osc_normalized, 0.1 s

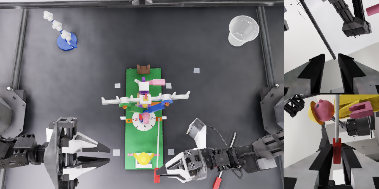R -166 -45 127, -16 98 7, -24 3 -97, 9. L -129 78 270, -3 -100 -5, 90 -5 44, 18. Camera -156 -7 800, 29 1 -96, -1 -100 -1

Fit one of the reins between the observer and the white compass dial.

[-0.005, 0.001, -0.040, -0.007, -0.058, -0.002, 1.00, 0.000, 0.000, 0.000, 0.000, 0.000, 0.000, 0.41]
